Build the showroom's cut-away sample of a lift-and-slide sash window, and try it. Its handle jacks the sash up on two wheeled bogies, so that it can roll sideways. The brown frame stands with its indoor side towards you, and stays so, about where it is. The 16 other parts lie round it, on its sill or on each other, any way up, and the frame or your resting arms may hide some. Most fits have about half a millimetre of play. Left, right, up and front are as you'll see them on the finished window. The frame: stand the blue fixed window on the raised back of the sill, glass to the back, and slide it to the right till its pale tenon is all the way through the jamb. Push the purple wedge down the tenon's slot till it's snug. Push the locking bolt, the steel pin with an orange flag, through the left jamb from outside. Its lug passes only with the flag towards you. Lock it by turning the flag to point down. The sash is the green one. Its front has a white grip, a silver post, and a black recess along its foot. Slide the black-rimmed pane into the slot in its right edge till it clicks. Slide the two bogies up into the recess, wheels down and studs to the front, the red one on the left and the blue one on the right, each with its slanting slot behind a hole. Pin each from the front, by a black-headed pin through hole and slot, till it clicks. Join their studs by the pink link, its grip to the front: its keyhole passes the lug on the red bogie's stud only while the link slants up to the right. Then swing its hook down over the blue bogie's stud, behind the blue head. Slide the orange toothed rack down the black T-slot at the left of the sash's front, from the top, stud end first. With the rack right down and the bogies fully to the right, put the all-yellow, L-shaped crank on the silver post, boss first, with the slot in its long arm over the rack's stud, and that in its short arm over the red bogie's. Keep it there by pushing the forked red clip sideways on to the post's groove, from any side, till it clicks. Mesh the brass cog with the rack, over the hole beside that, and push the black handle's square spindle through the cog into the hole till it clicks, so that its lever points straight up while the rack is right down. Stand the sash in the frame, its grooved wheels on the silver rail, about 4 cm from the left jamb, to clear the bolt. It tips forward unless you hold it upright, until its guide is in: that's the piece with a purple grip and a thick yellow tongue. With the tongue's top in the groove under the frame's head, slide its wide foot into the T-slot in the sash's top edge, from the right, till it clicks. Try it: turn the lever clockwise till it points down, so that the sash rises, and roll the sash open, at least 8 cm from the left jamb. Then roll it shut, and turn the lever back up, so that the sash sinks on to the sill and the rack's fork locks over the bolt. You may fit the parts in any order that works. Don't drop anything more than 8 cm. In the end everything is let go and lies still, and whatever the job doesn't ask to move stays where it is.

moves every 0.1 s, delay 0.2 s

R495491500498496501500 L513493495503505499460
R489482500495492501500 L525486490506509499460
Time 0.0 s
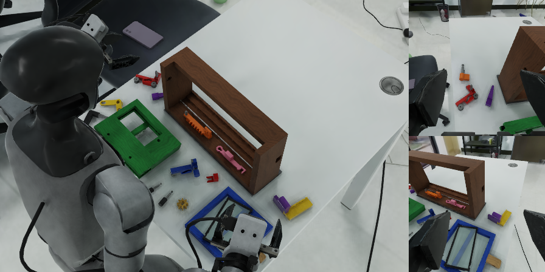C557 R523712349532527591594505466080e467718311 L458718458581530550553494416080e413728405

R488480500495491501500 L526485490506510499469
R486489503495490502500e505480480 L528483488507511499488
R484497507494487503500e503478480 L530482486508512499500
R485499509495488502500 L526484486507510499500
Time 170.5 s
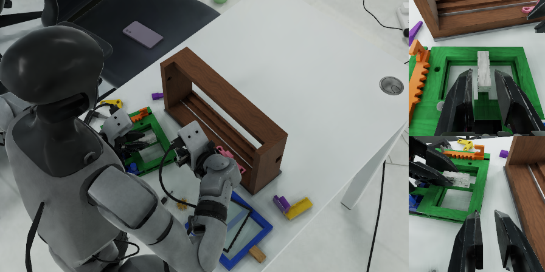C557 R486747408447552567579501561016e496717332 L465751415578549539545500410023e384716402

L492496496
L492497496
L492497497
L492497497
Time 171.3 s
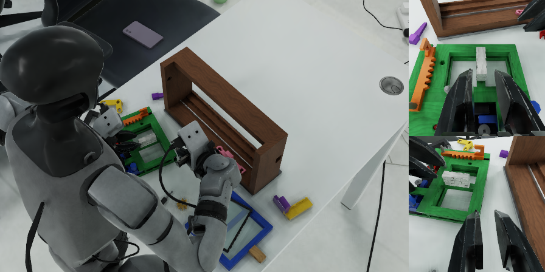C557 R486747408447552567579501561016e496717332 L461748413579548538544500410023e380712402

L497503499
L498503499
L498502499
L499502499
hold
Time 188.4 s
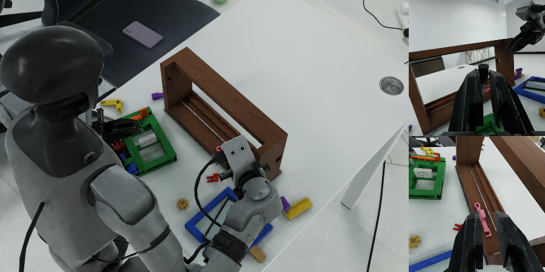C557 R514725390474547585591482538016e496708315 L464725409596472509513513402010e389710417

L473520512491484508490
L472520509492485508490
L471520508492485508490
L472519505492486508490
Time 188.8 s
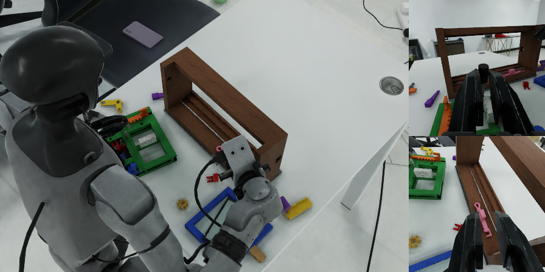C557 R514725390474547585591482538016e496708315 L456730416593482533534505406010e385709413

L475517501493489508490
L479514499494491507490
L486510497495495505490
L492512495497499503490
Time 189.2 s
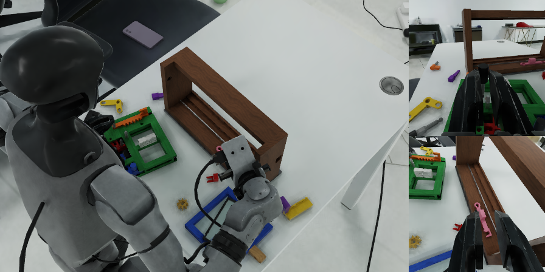C557 R514725390474547585591482538016e496708315 L447735420586491550550501413010e382708410

L496514494498501502490
L496516493498501503491
L496514492498502503490
L496513491498502503490
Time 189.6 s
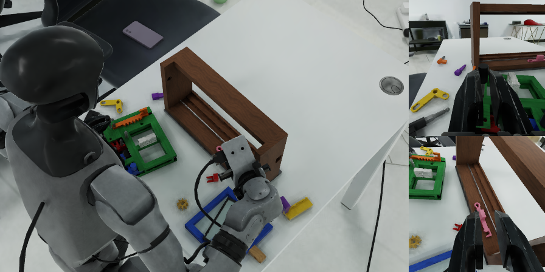C557 R514725390474547585591482538016e496708315 L445738421584493554554501416010e381709408

L497513491498502502490
L497513491498502503490
L497511491498503503490
L497510491498503503490
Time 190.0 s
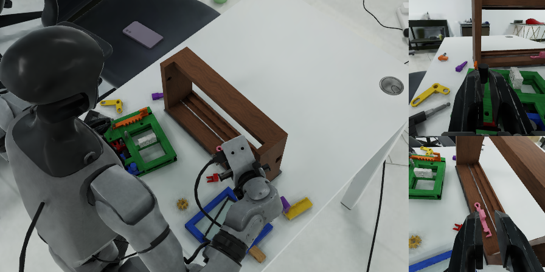C557 R514725390474547585591482538016e496708315 L445741422583493555555501416010e382711407

L497509491498502502490
L497507491498502502490
L497506491498502502490
L497505491498503502490
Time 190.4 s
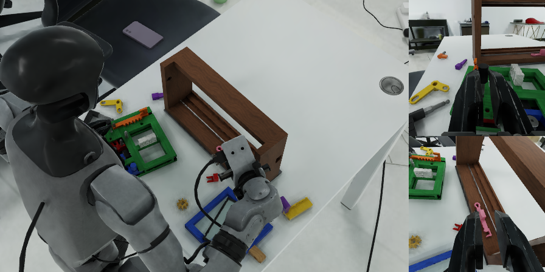C557 R514725390474547585591482538016e496708315 L445742422584493554555501416010e383712407

L497505491498503503490
L497505491498503503490
L498504492498502502490
L499503495
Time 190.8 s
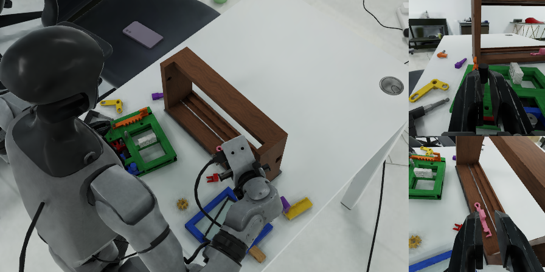C557 R514725390474547585591482538016e496708315 L445743421584494554554500416010e383712407

L500502497
L500501498
hold
hold
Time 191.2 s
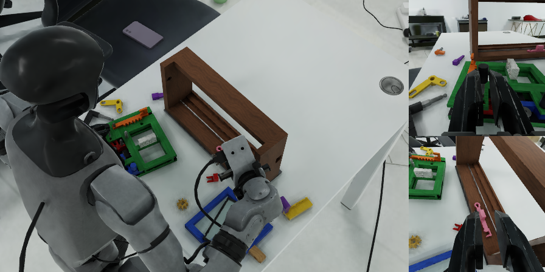C557 R514725390474547585591482538016e496708315 L444744420585496553553500415010e383712407

hold
hold
L500503500
L500505499
L500504500
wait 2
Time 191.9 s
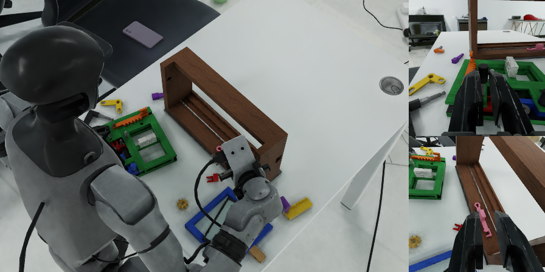C557 R514725390474547585591482538016e496708315 L444745419585496553553500415010e383713406

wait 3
L500503501
L500507501
L499507501
L499504500
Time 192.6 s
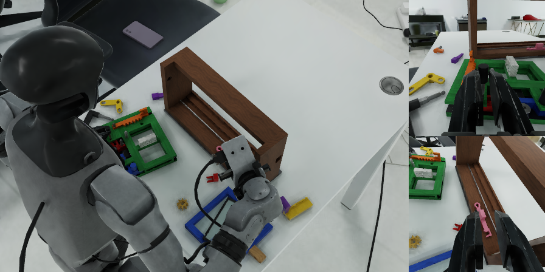C557 R514725390474547585591482538016e496708315 L445745419585496553553500415010e384713406

L499503500
hold
hold
hold
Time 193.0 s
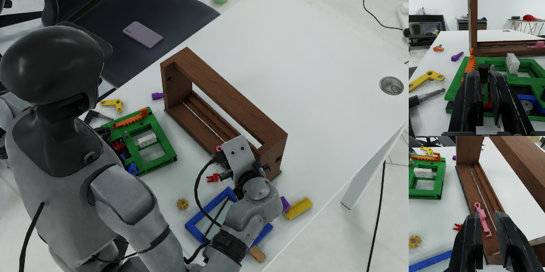C557 R514725390474547585591482538016e496708315 L444747419585496553553500415010e384714406

hold
L500500500500500501490
hold
L499500500
L499501501
L500501501
L500502501
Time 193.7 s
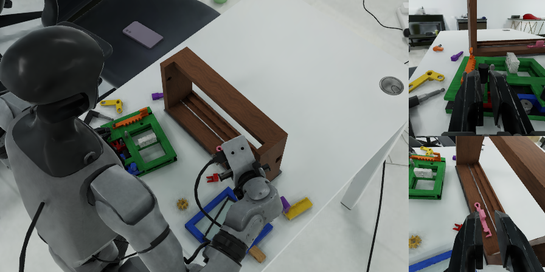C557 R514725390474547585591482538016e496708315 L444747419585496552552500415010e384714406

L501502501
L501502500
hold
L501501499
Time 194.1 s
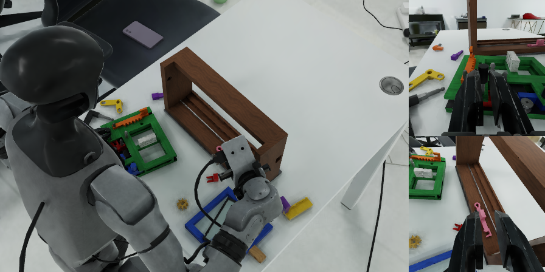C557 R514725390474547585591482538016e496708315 L444747419585497552552501415010e385714406

L500501499
hold
L499501500
L499502500
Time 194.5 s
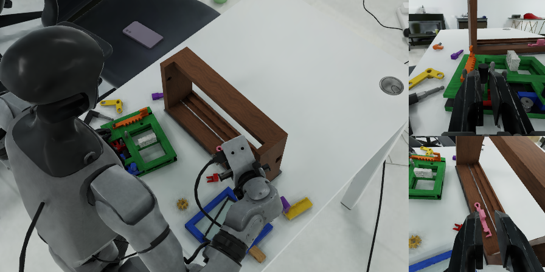C557 R514725390474547585591482538016e496708315 L444748419585497553553500415010e385715405

hold
L500502501
hold
L501501500
